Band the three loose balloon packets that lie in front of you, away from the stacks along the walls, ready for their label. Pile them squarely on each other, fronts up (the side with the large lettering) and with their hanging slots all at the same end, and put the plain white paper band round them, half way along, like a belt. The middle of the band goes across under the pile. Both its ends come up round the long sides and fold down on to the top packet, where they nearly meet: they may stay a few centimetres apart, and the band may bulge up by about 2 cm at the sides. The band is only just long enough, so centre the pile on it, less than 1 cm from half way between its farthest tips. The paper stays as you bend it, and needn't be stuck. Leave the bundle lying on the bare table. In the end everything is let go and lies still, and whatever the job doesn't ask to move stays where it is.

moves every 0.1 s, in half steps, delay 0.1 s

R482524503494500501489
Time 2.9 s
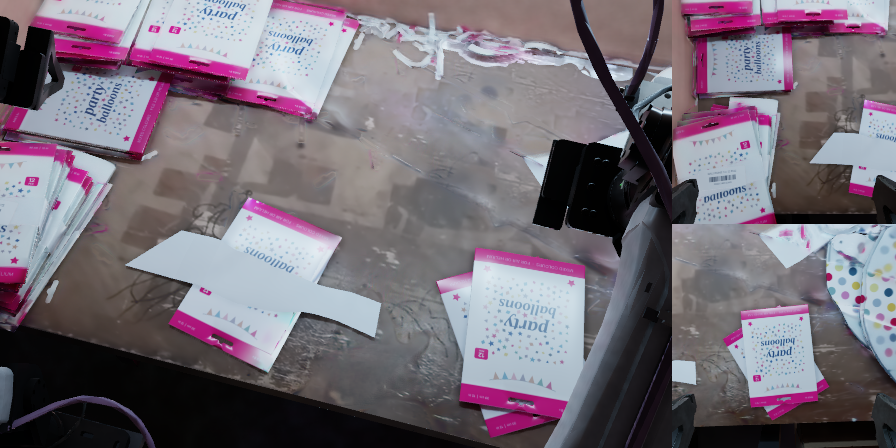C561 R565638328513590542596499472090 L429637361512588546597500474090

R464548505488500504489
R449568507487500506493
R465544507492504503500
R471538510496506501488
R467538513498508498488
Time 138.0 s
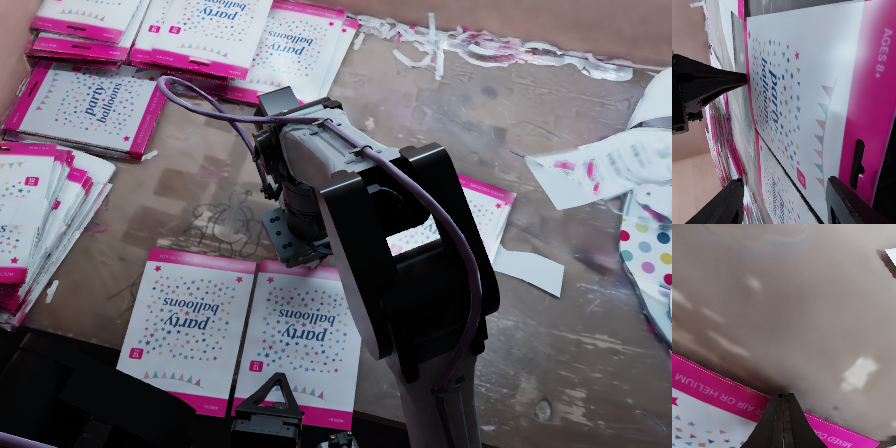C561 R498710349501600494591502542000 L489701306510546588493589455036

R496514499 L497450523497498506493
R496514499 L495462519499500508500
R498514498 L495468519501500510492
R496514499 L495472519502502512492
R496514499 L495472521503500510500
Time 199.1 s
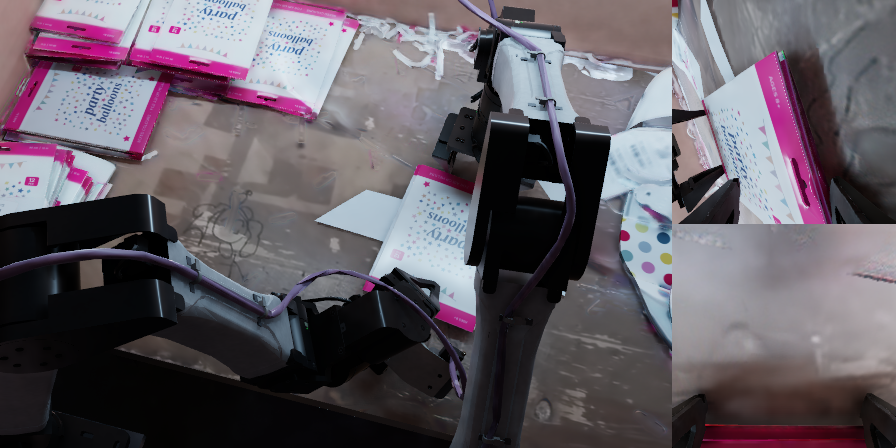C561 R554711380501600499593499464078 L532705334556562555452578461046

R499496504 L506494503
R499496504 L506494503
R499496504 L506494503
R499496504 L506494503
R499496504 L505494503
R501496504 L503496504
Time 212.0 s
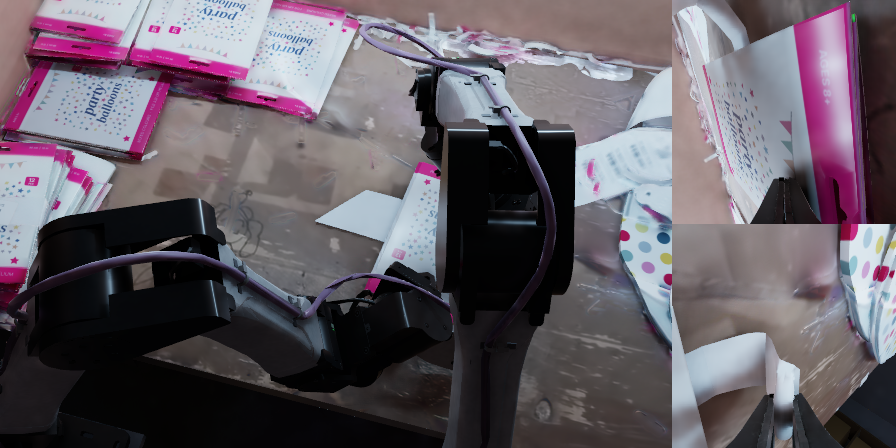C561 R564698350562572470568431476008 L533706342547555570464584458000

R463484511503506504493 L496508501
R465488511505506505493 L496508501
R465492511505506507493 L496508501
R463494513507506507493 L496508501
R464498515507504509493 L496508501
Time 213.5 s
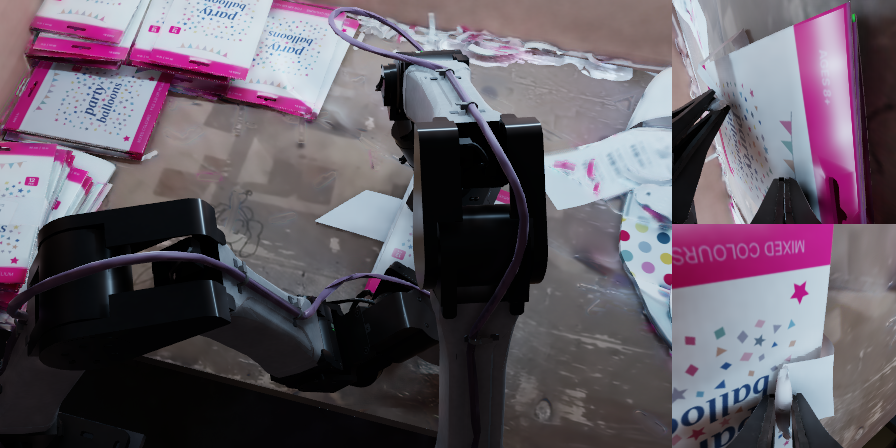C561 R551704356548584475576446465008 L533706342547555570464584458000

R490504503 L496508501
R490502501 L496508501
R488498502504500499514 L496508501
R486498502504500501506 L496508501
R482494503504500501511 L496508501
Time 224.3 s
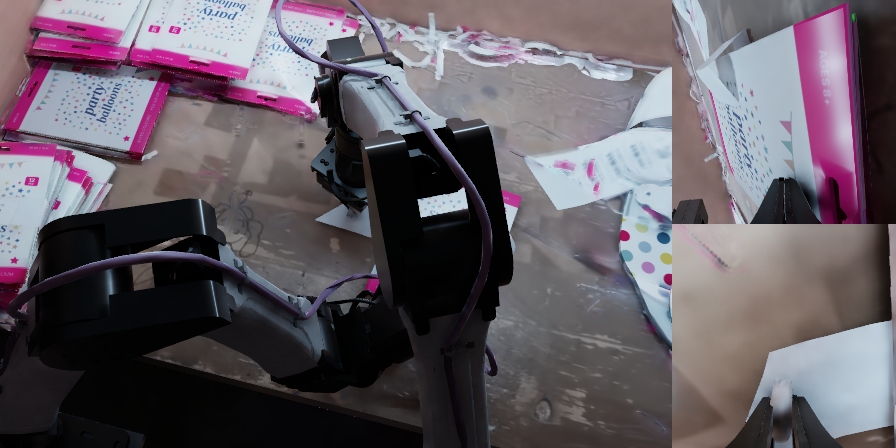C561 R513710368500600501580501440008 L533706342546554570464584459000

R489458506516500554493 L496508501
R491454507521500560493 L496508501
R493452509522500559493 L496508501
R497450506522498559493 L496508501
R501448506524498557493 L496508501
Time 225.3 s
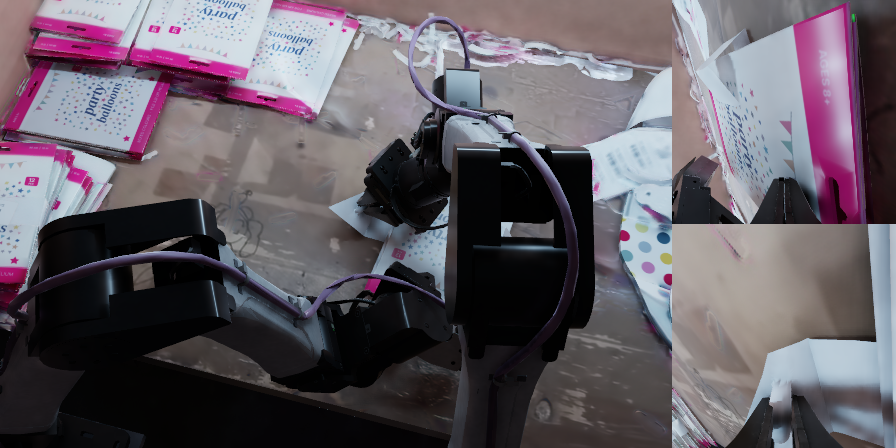C561 R515707367442579519560557445008 L533706342546554570464584459000

R514452488505490523493 L496508501
R512452488501488518493 L496508501
R509452491498486516493 L496508501
R509454491496486515493 L496508501
R512458488496486513493 L496508501
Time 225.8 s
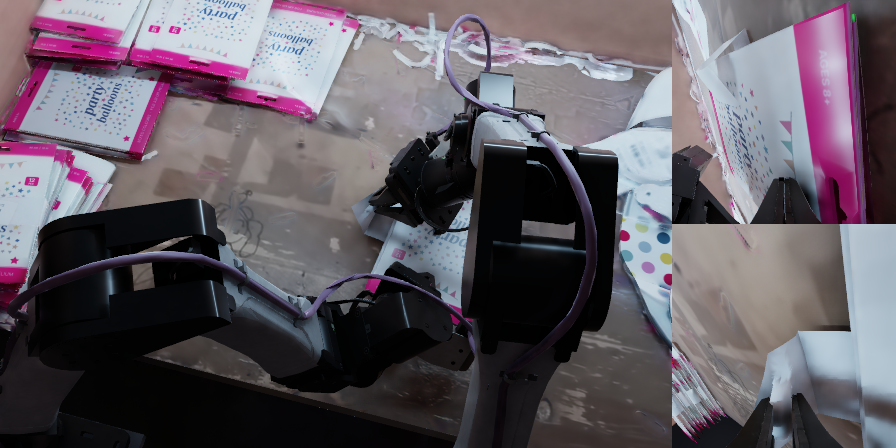C561 R518703366435574514560562449008 L533706342546554570464584459000

R514456488496486513493 L496508499
R516456488496486513493 L496508499
R518456487498484512493 L496508501
R520456487498484512493 L496508501
R524456486500482512493 L496508501
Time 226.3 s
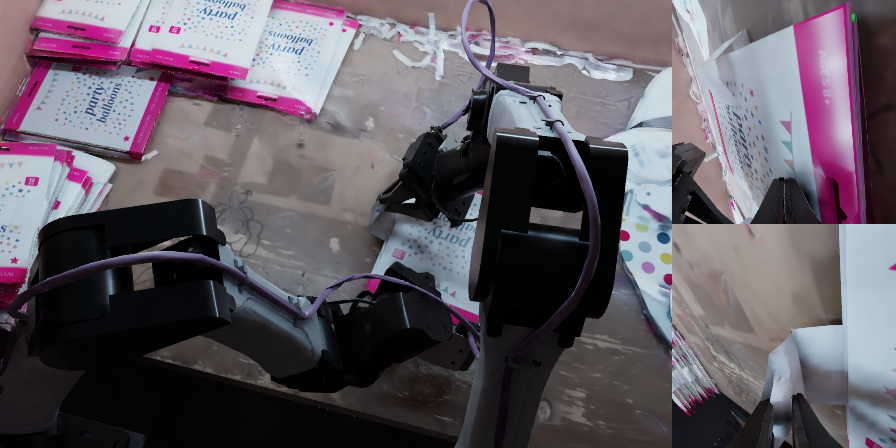C561 R521701365432573506563563454008 L533706342546554570464584459000

R524456486502482512493 L496508501
R528458484503480510493 L496508501
R530460484505480509493 L496508499
R532464485507480505493 L496508499
R534470485508478501493 L496508501
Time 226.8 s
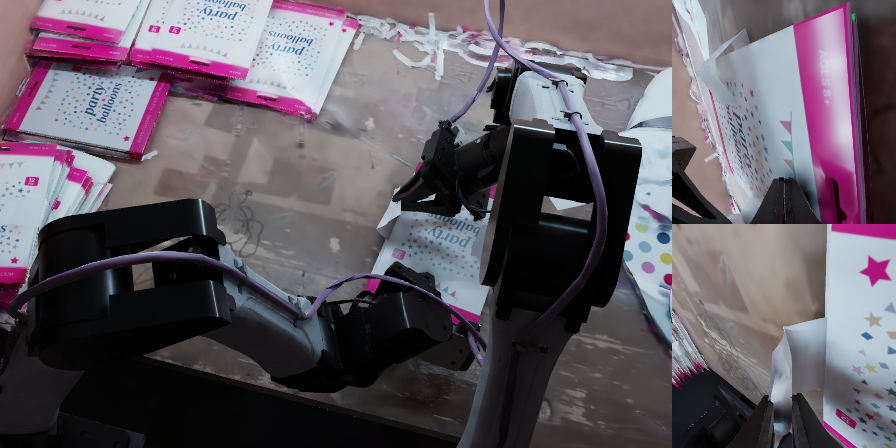C561 R526699364429571498567565464008 L533706342546554570464584459000

R537474487510478497493 L496508501
R539478488513478492493 L496508501
R539484490515482490493 L496508501
R539486492516484488493 L496508501
R538490495518486485493 L496508499
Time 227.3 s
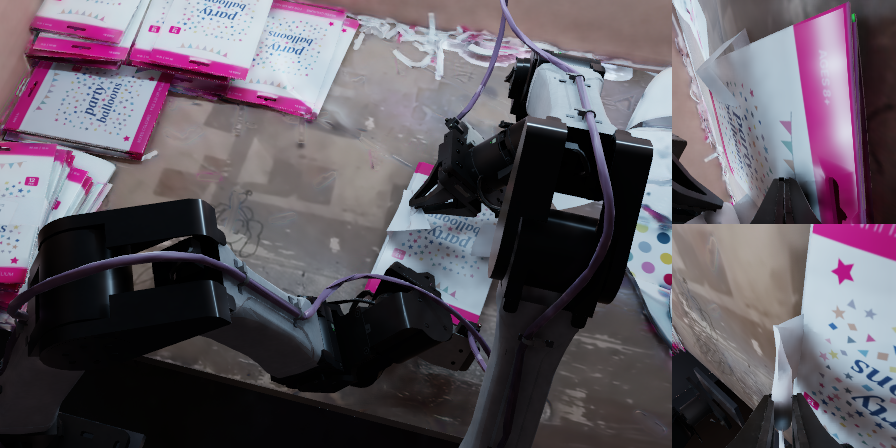C561 R531699362433574494573565478008 L533706342546554570464584459000

R538492497520488485493 L496508499
R536492499524490483493 L496508501
R535490503528492482493 L496508501
R531482506532496481493 L496508501
R530478510534498481493 L496508501
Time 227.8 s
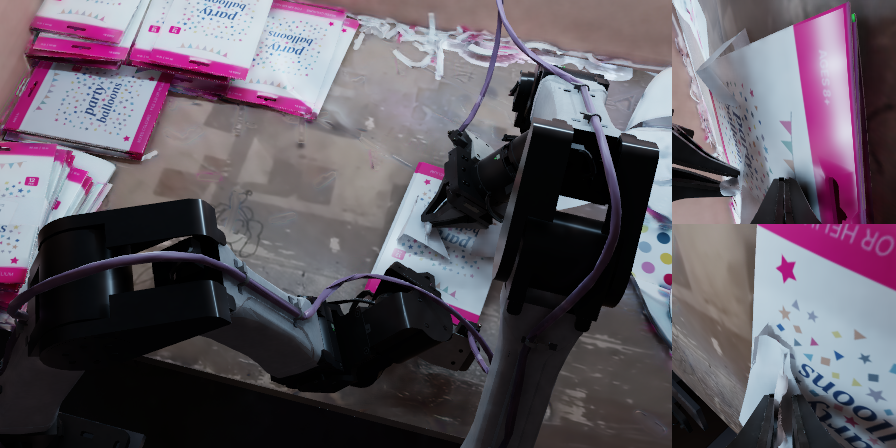C561 R535705360440580496580560490008 L533706342546554570464584459000

R524480515533502479493 L496508501
R523482517533504479493 L496508501
R516484516534510483493 L496508499
R516488516532514483493 L496508499
R516488516524512486493 L496508501
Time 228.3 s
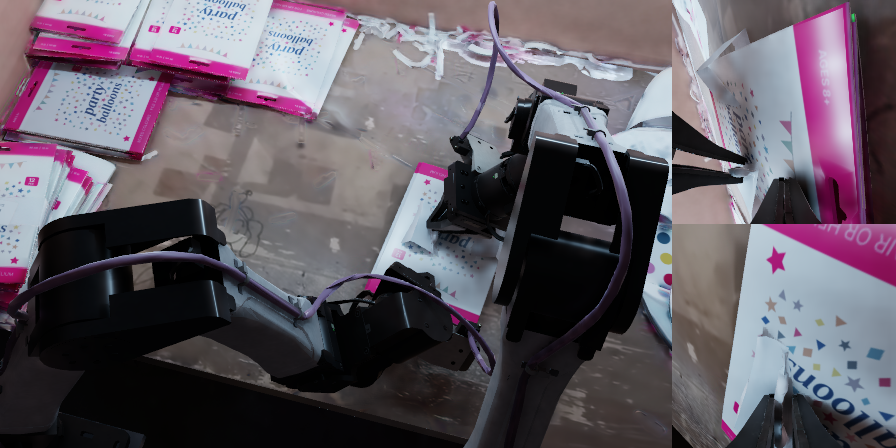C561 R536706360447584510584554499008 L533706342546554570464584459000

R514486510515510490514 L496508501
R511486507509508493500 L496508499
R510486503507506493500 L498508498
R516490500505506491496 L498508498
R514490498503506492500 L496508499
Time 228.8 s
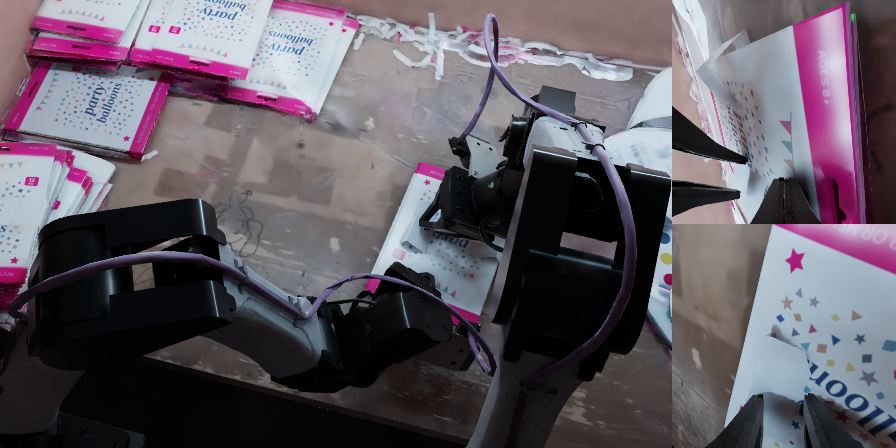C561 R535705360447583515584554500019 L533706342546554570464584459000

R510488499503506492505 L498508498
R506486497501506494508 L496508499
R508486497501506494506 L496508499
R512488498499506492500 L496508501
R512488498499506492500 L496508499
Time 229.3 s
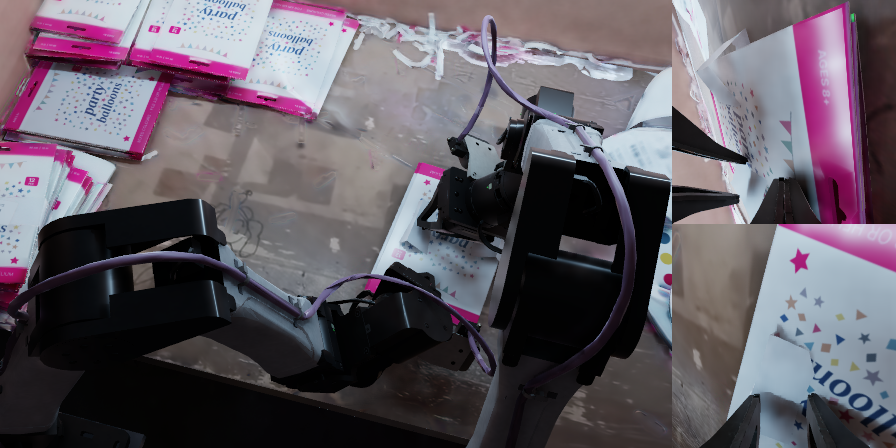C561 R534704360447583516585553501023 L533706342546554570464584459000

R512488498499506492500 L496508499
R512488498501506492500 L498508498
R512488500501506492500 L496508499
R512488498501506492500 L498508498
R512488498499504492500 L498508498
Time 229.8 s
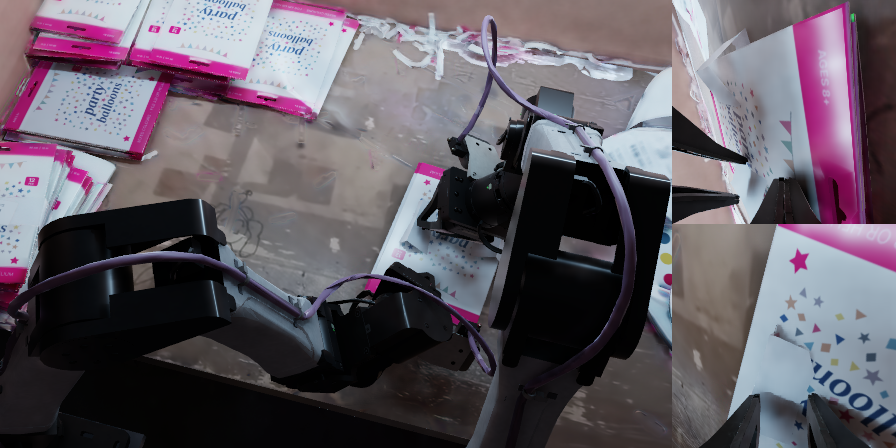C561 R534704360448584517585553500023 L533706342546554570464584459000

R512490498501504494500 L496508501
R512490500501504496500 L496508501
R508490501 L498508498
R503490504 L498508498
R499490504 L498508498
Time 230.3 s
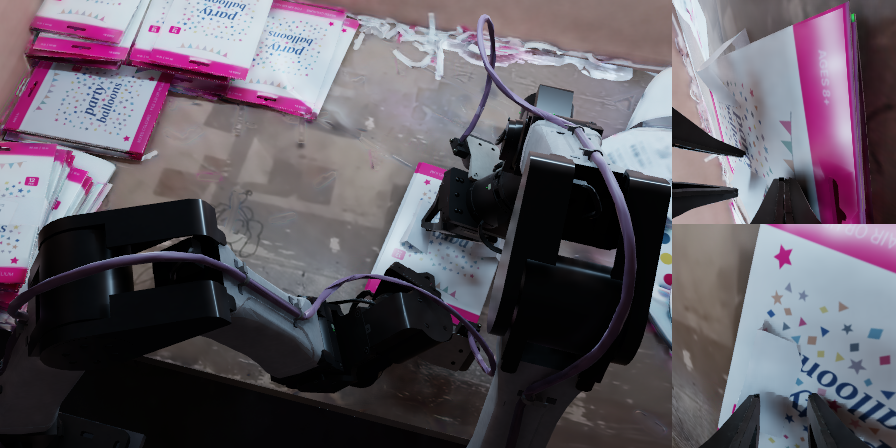C561 R536704359452586517587549498023 L533706342546554570464584459000

R497490505 L498508498
R497490505 L498508498
R497492505 L498508498
R497492505 L498508498
R497492505 L498508498
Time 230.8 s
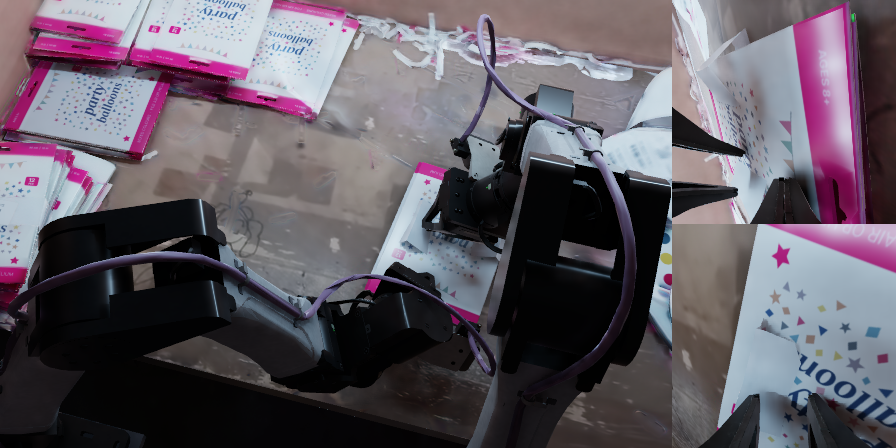C561 R536704359452586517587549498023 L533706342546554570464584459000

R497492505 L498508498
R497494505 L498508498
R499496504 L498508498
R499496504 L498508498
L496508499
L496508501
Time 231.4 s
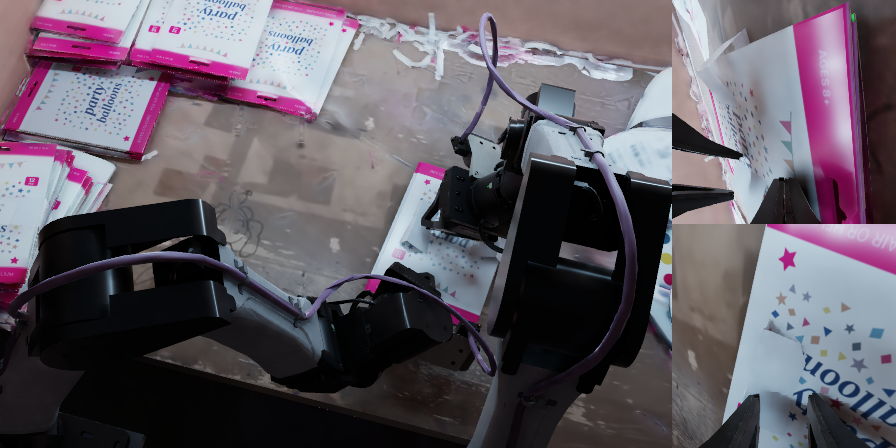C561 R536703359451585518587550498023 L533706342546554570464584459000

L496508499
L498508498
L498508498
L498508498
L498508498
L498508498
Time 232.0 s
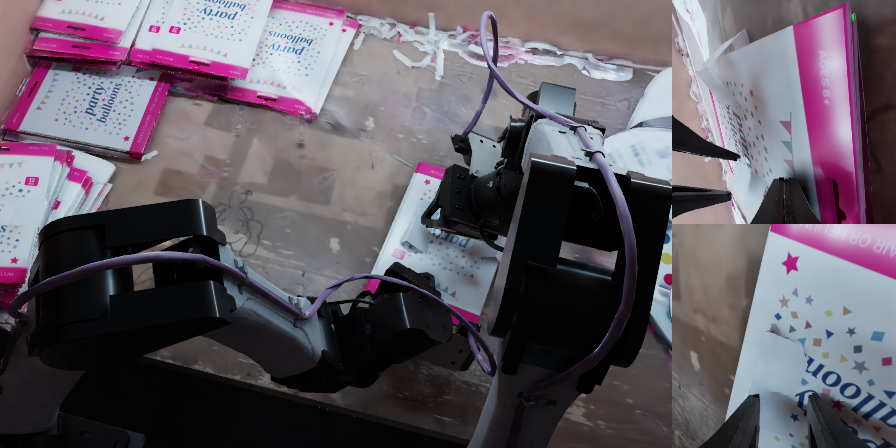C561 R536703360451585518586550499023 L533706342546554570464584459000

L498508498
R504490497 L498502498
R506478497 L498496498
R510450497 L493482495
R511424494 L490470489
R509414493 L488460486
R507412489496496488511 L482432474498502498522
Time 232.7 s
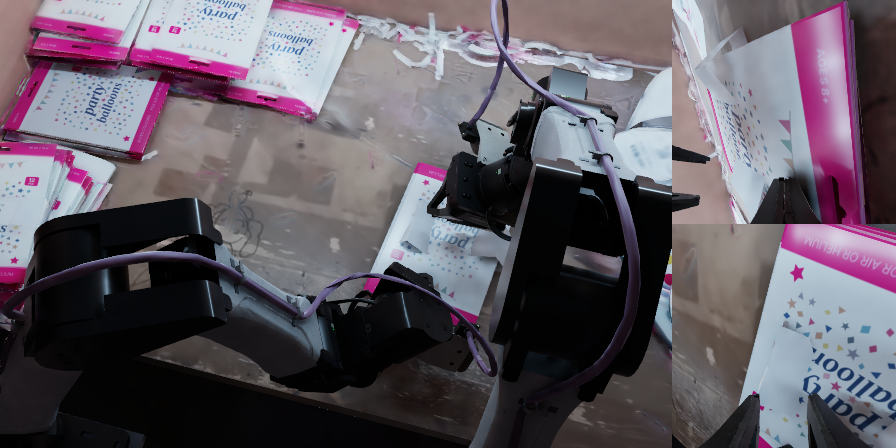C561 R538693361451585520587550498023 L532706341544557569460582458000

R502416484489496477511 L479404467499500492522
R501418482481496466516 L480384460500500488539
R501418478478498461511 L484376460502498484524
R500450474480500471506 L501390480503494477512
R506484469481502480500 L510410499504492473500
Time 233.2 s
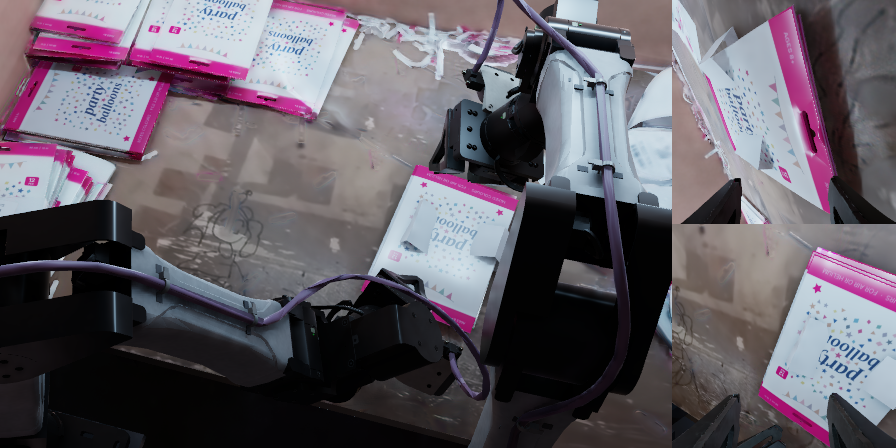C561 R537674363464591518593537499044 L525697331543563565452577458044

R510510468482504488500 L514432512504490473500
R507514479486502490500 L520434513506490473500
R507510489493500491500 L524430515508492469500
R505510493495500493500 L526428514508492469500
R501508496497500494500 L528430514508494469500
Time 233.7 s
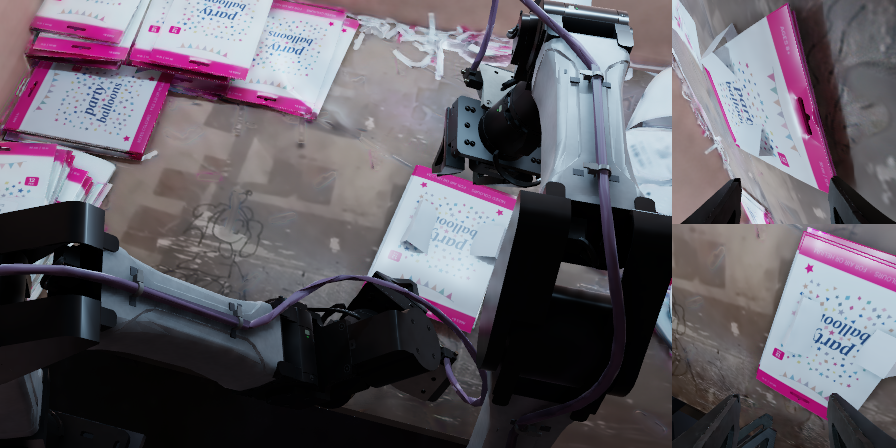C561 R539674359468594512594533496044 L524695331541563566452576457044

R500508498 L528442510506494473500
R498506498 L523462507503496479500
R498506498 L517480504502498488500
R497504496 L514486502501500492500
R497504496 L510490501
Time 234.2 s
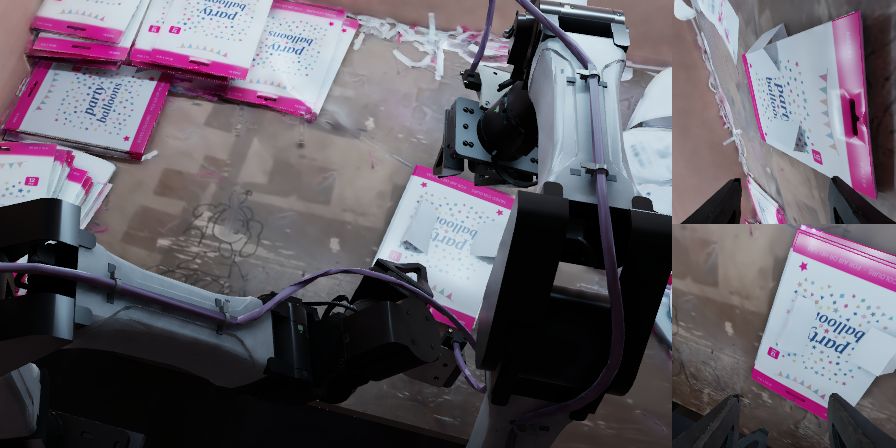C561 R539675359469594512595531495044 L526689333546557569462582458044

R497502496 L506494499
L504498499
hold
hold
hold
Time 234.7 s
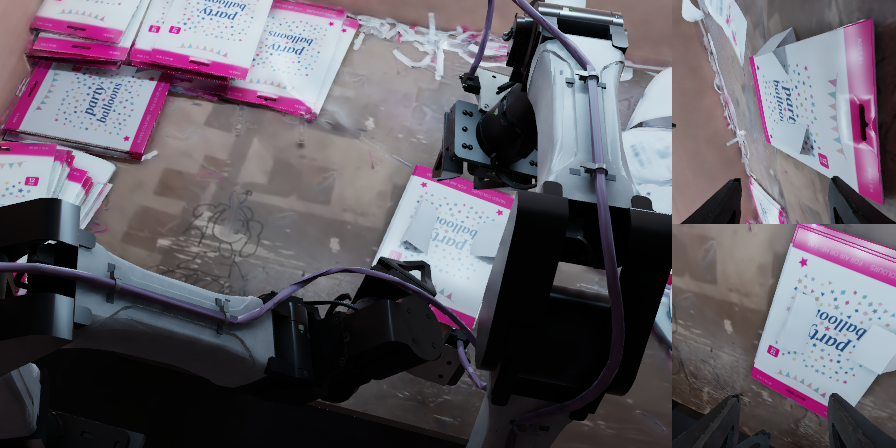C561 R539675359469595511595531495044 L527688333547556569463583458044

hold
hold
hold
hold
hold
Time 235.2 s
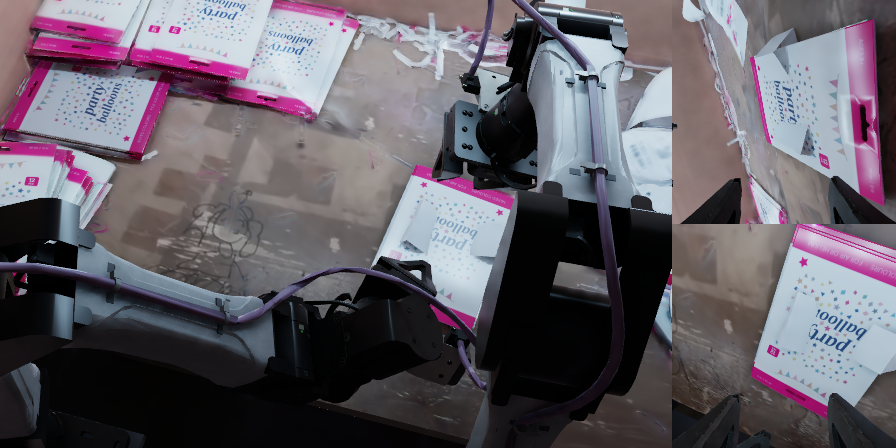C561 R539675359469595511595531495044 L527688333547556569463583458044

hold
hold
hold
hold
hold
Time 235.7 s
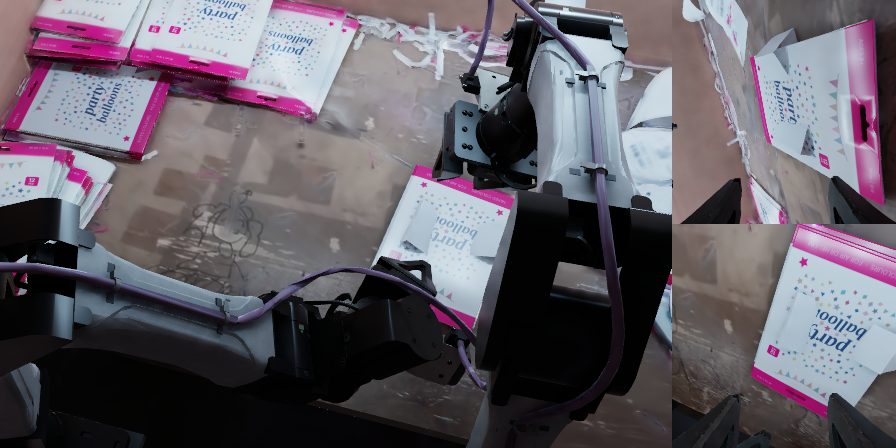C561 R539675359469595511595531495044 L527688333547556569463583458044

done
